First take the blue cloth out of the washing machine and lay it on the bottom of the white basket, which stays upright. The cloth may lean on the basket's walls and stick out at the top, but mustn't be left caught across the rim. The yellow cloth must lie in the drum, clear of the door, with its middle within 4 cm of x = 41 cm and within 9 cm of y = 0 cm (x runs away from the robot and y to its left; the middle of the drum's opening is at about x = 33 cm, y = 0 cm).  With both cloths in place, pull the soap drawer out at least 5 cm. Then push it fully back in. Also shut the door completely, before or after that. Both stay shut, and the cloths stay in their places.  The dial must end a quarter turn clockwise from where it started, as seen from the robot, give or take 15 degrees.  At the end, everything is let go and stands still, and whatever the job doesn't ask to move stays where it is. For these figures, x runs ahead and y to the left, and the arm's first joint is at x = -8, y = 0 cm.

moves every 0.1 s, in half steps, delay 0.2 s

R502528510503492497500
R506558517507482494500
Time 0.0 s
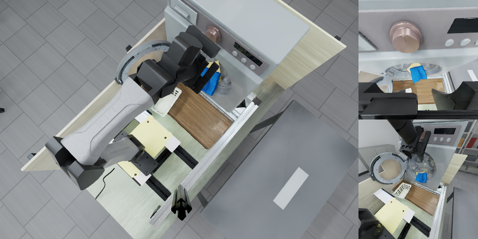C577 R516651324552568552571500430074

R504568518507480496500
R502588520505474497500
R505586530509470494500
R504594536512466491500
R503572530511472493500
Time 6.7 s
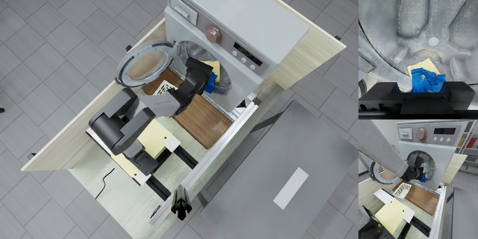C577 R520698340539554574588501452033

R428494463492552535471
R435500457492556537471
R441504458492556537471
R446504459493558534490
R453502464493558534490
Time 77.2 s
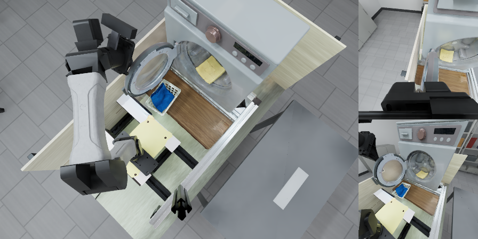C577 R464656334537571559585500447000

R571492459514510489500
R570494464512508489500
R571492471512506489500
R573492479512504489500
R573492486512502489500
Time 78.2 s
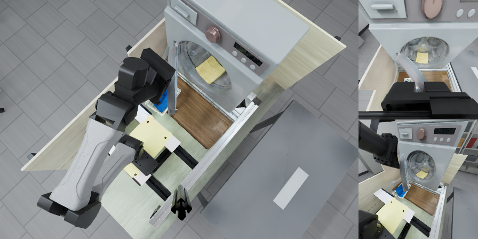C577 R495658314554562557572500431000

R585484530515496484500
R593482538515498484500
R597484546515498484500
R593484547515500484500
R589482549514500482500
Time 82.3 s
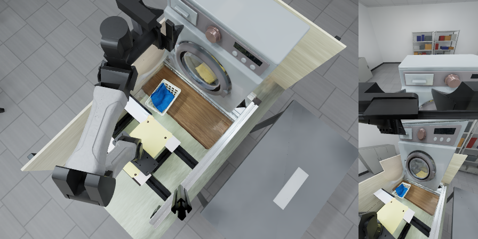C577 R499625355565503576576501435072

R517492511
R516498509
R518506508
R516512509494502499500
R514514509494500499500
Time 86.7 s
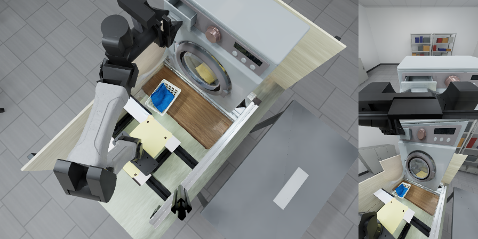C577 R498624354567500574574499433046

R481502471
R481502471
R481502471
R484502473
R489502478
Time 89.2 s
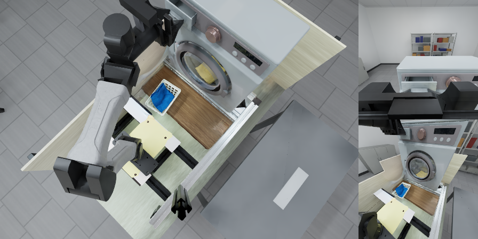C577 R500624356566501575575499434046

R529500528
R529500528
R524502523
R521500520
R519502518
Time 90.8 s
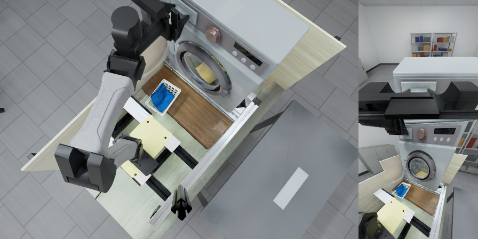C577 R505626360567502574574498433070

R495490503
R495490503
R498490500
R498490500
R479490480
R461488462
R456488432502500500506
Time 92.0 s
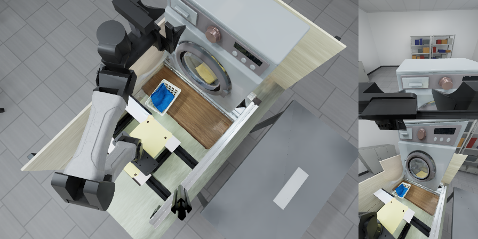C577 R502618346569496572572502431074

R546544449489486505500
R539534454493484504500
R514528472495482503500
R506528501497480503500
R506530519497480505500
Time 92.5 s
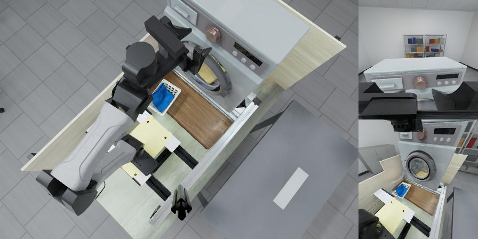C577 R519621333574499568568500426074

R517530523497486505500
R522524524498490502500
R511506520502490500500
R506488517507490496500
R506476517509492494500
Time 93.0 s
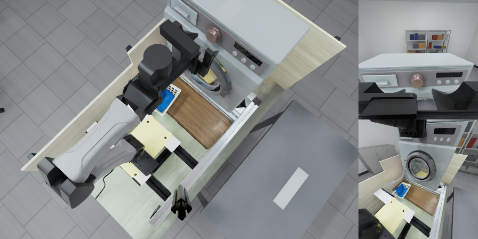C577 R523628336570507571572499430074

R506472519511494493500
R507472521511494493500
R506470519511494493500
R508470519511494493500
R504470516511494493500
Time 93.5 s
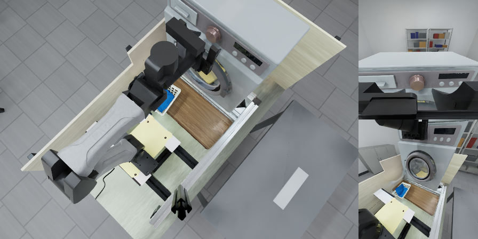C577 R525628338569507572572499431074

R500472510511494493500
R497472505511494493500
R497472505511494493500
R497474505509496494500
R497474505509496494500
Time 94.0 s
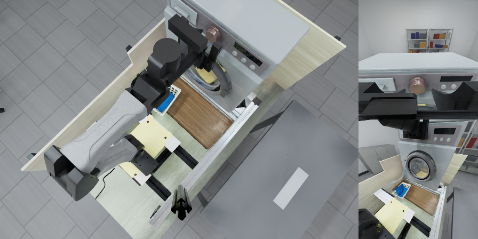C577 R526628340569506572573499431074

R497478503507496494500
R496484501505496497500
R498488500
R498492498
R498494498
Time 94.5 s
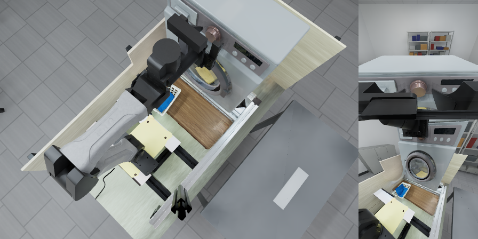C577 R526626340567503574574499433074

R498496498
hold
hold
hold
hold
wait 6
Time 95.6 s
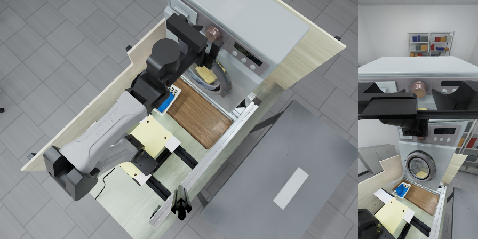C577 R525625340567502574574499433074

R502502498500502500460
R502502498500502500460
R502502498500502500470
R502502498500502500488
R502502498500502500488
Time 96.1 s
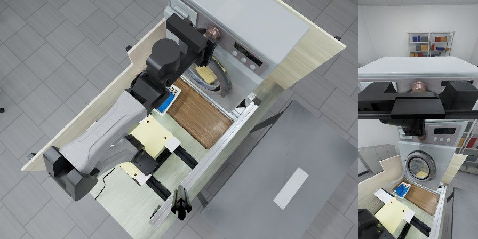C577 R525624341567502574574500433043

R502502498500502500488
R503502497514502517490
R502502498530500534490
R500502500560500566490
R500504500582500590490
R500504500599500609490
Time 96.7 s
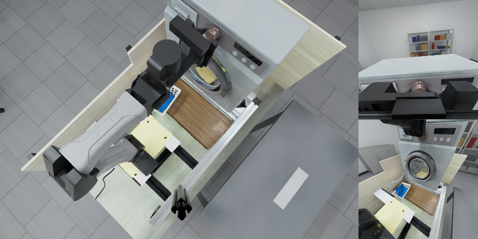C577 R525624340567502574573517434042

R500504500607500617490
R500504502612500620490
R500504502612500622490
R500504502598498607490
R500504502584498592490
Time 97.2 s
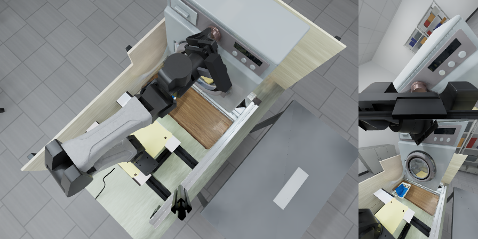C577 R526624340568502574534588467042

R500504502557498561490
R500504502535496537490
R500504502519496520519
R500504502512496509519
R501504504510496506516
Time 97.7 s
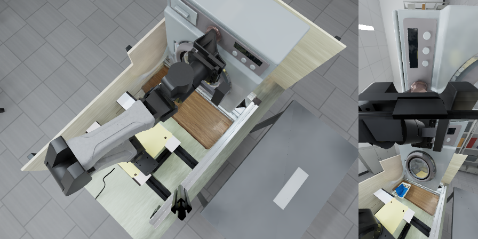C577 R526624339568503573497600498043

R499510504505496505500
R497518507501496504500
R497516507
R499516506
R490516494497498503507
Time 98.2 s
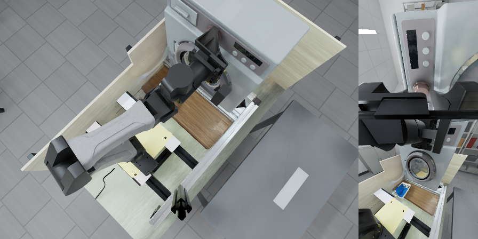C577 R526622339568499573496600504060

R481516482497498503507
R467514464
R459500454
R457494454
R466504467495500503500
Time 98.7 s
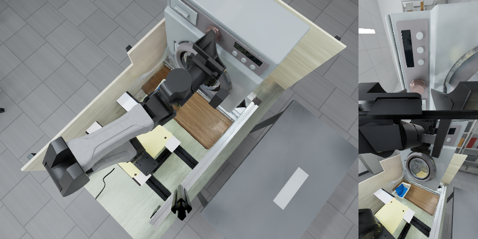C577 R523624336567499574497600505067

R474522475492500508500
R481534478489502513500
R483536479489502513500
R483528479490502510500
R483526481492502510500
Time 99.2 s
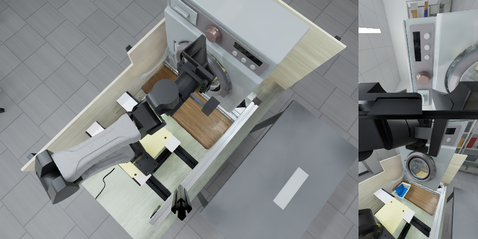C577 R517621331567496574499600506067

R483526481492500508500
R483526481492500508500
R488526484492500510500
R490524490492500510500
R493524495492502510500
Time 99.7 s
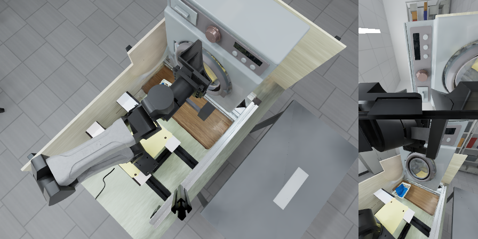C577 R515621328567496574499600506067

R495526495492502508500
R497522495492502508500
R499522494492502508500
R499518496493502506500
R500514498495502505500
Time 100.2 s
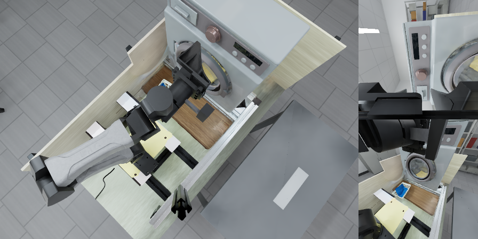C577 R514622327567498574497600505067

R500510498
R502504498
hold
hold
hold
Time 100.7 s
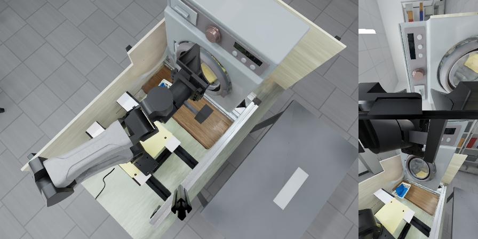C577 R514624327567502574494600503067

hold
hold
hold
hold
hold
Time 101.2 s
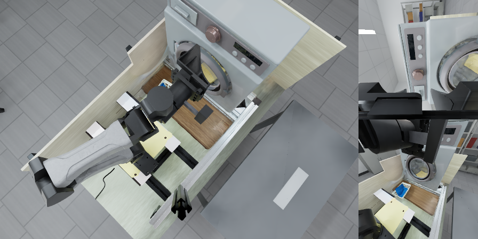C577 R514624327567502574494600503067

hold
hold
hold
hold
hold
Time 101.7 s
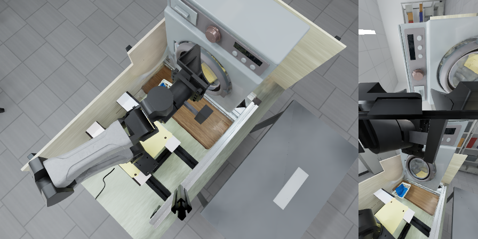C577 R514624327568502574494600503067

hold
hold
hold
hold
hold
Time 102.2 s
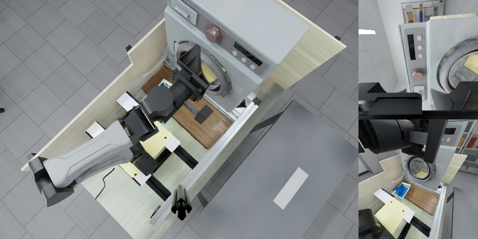C577 R514624327568502574494600503067

done
